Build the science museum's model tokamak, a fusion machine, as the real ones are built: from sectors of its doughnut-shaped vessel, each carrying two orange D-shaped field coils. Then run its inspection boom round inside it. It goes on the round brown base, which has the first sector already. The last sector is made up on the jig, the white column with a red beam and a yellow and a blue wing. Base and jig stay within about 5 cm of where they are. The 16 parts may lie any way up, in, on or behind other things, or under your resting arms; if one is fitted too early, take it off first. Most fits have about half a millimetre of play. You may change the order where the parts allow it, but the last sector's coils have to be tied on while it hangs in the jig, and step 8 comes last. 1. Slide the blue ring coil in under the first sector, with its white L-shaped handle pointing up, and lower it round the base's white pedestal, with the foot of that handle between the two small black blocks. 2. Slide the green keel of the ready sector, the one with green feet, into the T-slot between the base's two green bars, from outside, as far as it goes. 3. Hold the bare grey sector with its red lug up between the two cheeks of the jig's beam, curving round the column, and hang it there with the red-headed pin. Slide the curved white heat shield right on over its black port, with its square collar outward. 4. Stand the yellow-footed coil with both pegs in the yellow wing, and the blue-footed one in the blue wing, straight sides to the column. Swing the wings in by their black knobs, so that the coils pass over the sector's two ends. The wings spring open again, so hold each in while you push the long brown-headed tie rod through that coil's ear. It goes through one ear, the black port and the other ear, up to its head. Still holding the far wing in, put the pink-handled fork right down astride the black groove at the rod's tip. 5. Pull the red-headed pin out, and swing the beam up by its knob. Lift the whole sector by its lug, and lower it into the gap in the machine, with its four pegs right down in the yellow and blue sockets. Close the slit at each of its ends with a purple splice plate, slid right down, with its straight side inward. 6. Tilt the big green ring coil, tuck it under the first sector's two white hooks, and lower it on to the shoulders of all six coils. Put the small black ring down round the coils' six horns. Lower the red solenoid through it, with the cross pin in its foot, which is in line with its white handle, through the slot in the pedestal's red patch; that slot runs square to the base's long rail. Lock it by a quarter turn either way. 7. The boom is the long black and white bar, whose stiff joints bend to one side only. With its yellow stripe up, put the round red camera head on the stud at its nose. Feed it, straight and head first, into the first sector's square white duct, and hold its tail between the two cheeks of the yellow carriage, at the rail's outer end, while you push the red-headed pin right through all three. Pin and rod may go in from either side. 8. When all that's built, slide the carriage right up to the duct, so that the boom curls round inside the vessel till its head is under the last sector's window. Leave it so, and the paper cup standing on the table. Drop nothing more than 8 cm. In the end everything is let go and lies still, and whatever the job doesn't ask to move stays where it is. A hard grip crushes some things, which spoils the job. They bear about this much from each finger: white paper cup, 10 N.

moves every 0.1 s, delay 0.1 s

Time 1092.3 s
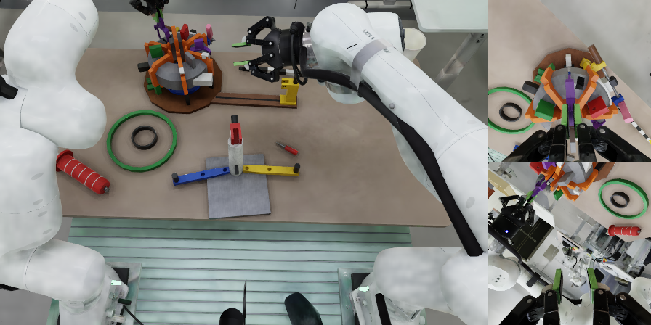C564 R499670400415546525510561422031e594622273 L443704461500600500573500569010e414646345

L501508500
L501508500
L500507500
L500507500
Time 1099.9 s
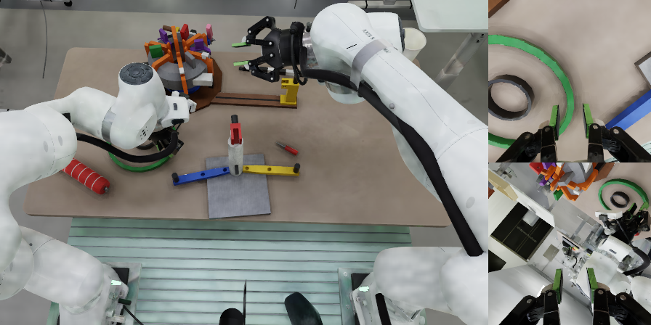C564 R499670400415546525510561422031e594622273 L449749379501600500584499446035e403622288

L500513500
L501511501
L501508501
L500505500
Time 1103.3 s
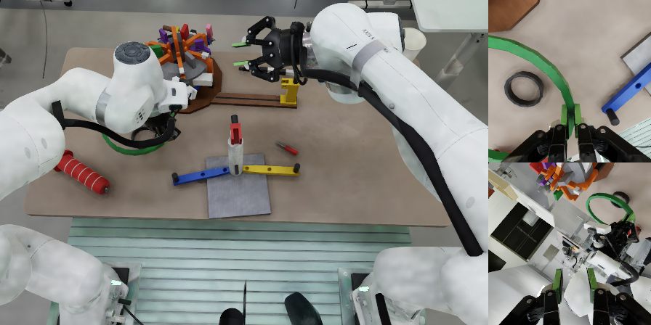C564 R499670400415546525510561422031e594622273 L450732381500600500580500440011e401623282

L500440529500524502490
L500445537500531502490
L501466546499536502490
L501481550499539502490
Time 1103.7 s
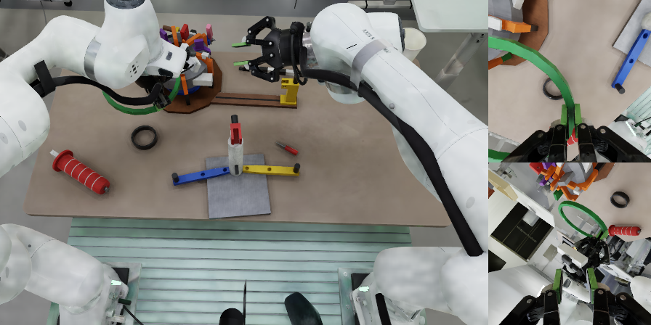C564 R499670400415546525510561422031e594622273 L449709394497600502550503414011e401623286

L501500551500540502490
L501505550500539502490
L501507541500533502490
L501505535500528502490
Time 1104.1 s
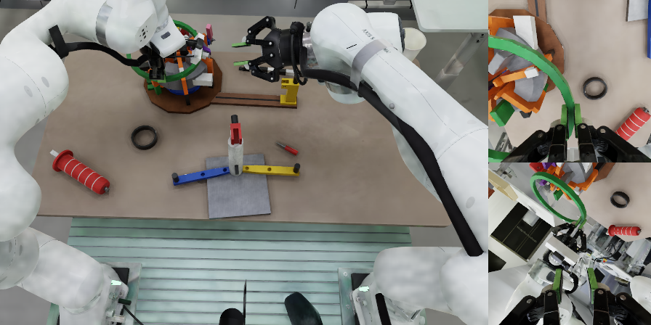C564 R499670400415546525510561422031e594622273 L450709414495600503495503400011e406624302

L501499522501519501490
L501495514501512500490
L499495506500505500490
L500498502
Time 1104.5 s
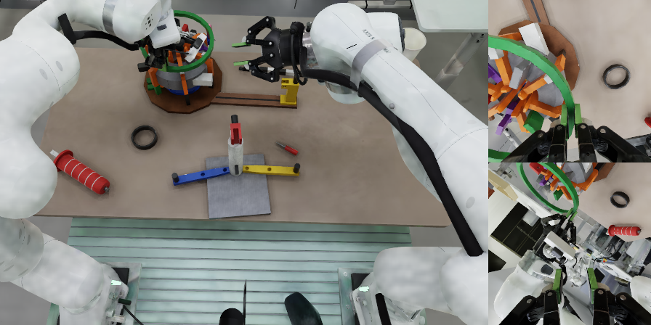C564 R499670400415546525510561422031e594622273 L450709423495600505471503404011e409625309

hold
hold
L501498500
hold
hold
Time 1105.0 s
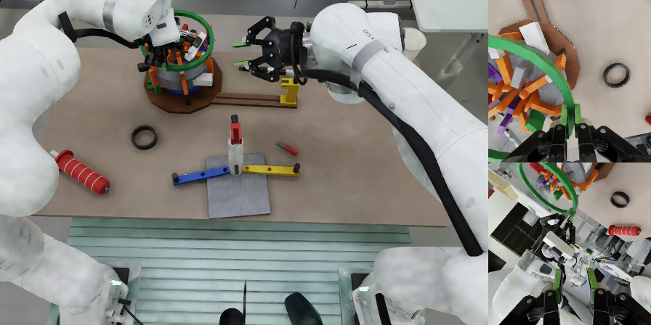C564 R499670400415546525510561422031e594622273 L450709423495600505470503405011e409626310

hold
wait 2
L500505500501500500490
L500509500
L500511500502500501490
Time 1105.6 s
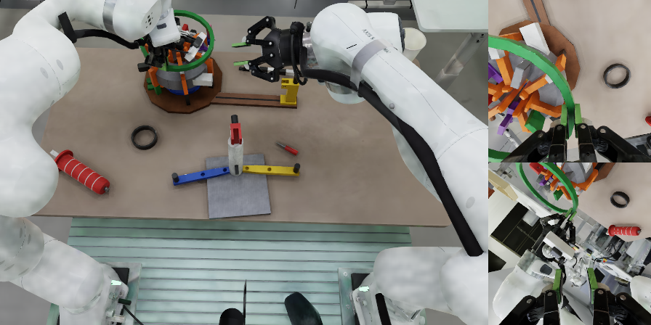C564 R499670400415546525510561422031e594622273 L450710423495600505470503405011e409625309

L499506501
L499504501
L499505501
L499508501501500501490
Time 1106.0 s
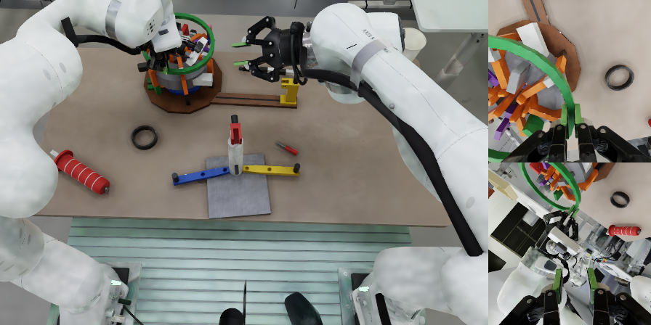C564 R499670400415546525510561422031e594622273 L450713423494600506470504405011e409625309

L500508501
L500505501
L500502501
hold
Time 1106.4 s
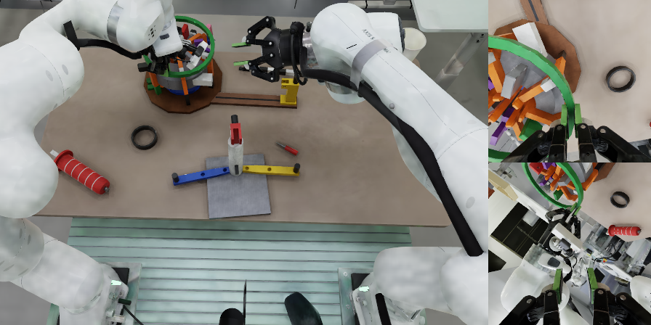C564 R499670400415546525510561422031e594622273 L450715422494600507470505405011e409625309

hold
hold
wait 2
L500503501501500501490
L500506501
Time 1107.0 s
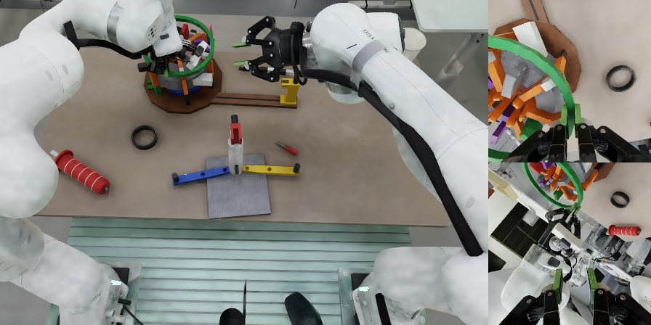C564 R499670400415546525510561422031e594622273 L450715423493600507470505405011e409625309

L500508500
L500505500
L500504501
L500506501501500501490
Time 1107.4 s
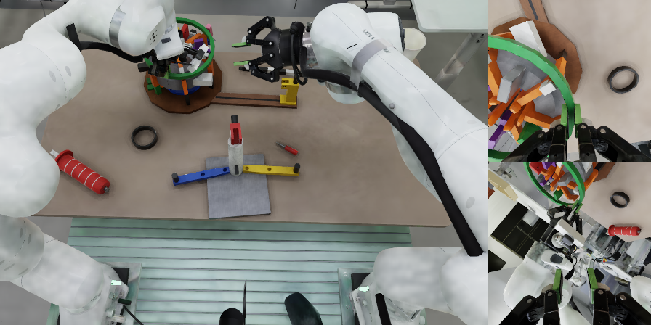C564 R499670400415546525510561422031e594622273 L450717423493599508470505405011e409626310

L500508501
L499505501500500500490
L498501501498500499490
L498500502498500498490
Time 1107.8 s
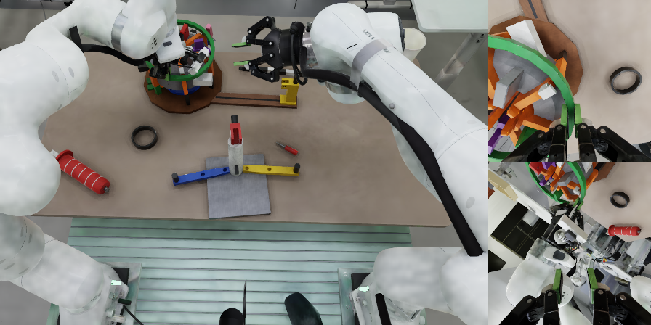C564 R499670400415546525510561422031e594622273 L449720423492599508470505405011e409626310

L499501502498500498490
L499501502498500498490
L498501502498500498490
L498501502497501498490
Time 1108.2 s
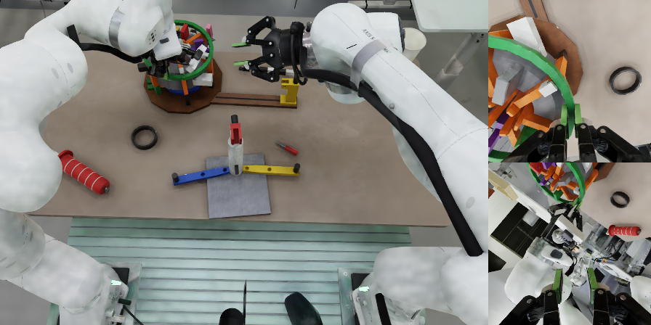C564 R499670400415546525510561422031e594622273 L449720424494600506471504404011e409626312

L499501502498501498490
L500501501497500498490
L500502500498500498490
L500502500498500498490
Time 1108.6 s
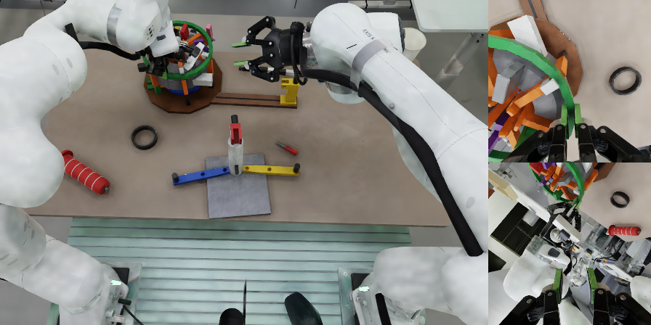C564 R499670400415546525510561422031e594622273 L448721425497600503470502405011e410627313

L500502500498500498490
L500503500498500498490
L500503500497500498490
L500502500
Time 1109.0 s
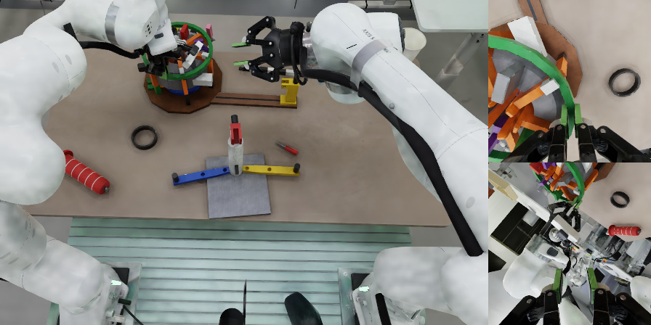C564 R499670400415546525510561422031e594622273 L448721425499600501471501404011e410627314

hold
hold
hold
hold
L500501500500500500525
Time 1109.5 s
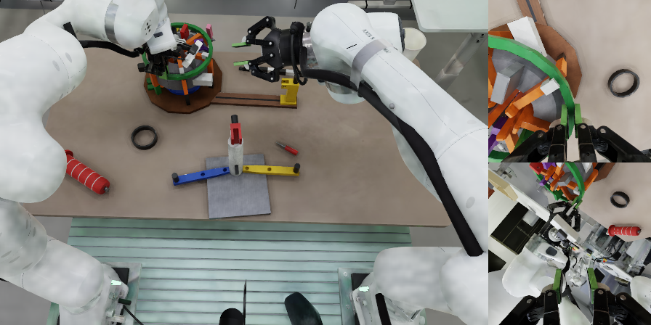C564 R499670400415546525510561422031e594622273 L448721425500600500471500404011e410627315

L500500500500500500525
L500500500500500500525
L501499500501500500516
L501498500501500500507
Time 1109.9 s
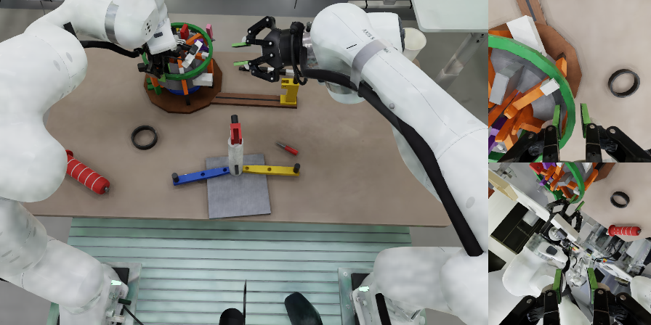C564 R499670400415546525510561422031e594622273 L448722425500600500471499404033e410627315

hold
hold
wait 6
L500491500
L500481499
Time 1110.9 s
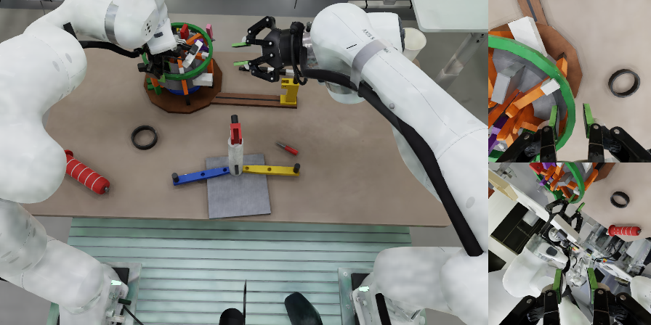C564 R499670400415546525510561422031e594622273 L448721425500600500471500404037e410627314

L497468496499499500500
L496462493
L485489476499493500524
L476518459499488500524
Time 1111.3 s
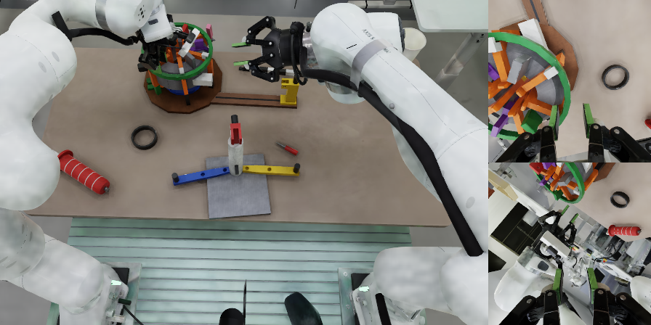C564 R499670400415546525510561422031e594622273 L447709422500600500473500404038e408626309

L472545452500487499540
L476545459502488499531
L480547464501490499524
L481549467500491500514
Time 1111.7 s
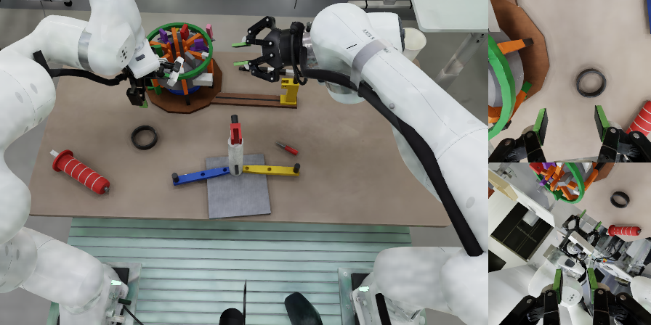C564 R499670400415546525510561422031e594622273 L437724405500600499491499400072e402623297

L485543475500493500505
L489536482501495500500
L494524490501496500500
L495517493
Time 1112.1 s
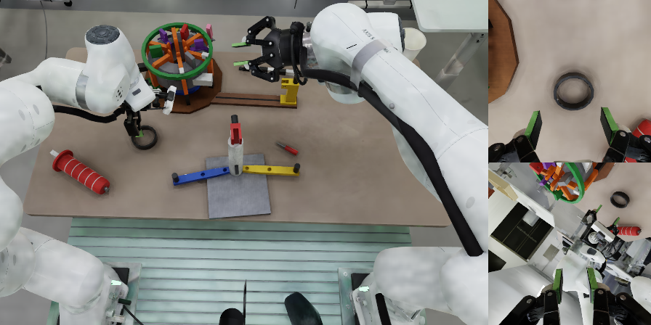C564 R499670400415546525510561422031e594622273 L431741395500600499501499400082e401622293

L498505499
hold
hold
hold
